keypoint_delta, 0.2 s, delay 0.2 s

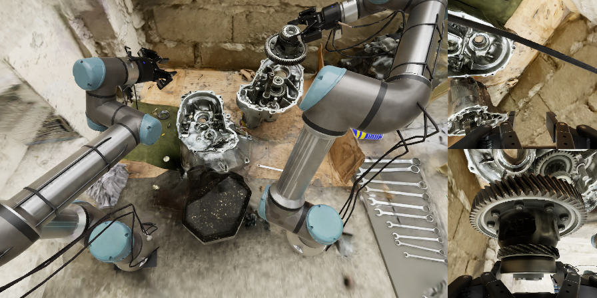R 231 578 799, -91 42 3, -3 1 -100, 75. L -200 600 653, 46 57 69, -51 -47 72, 47. Camera 986, -1 88 48, 100 2 0

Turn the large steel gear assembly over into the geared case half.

R508526512499501461501500542 L481492512467549477487517490
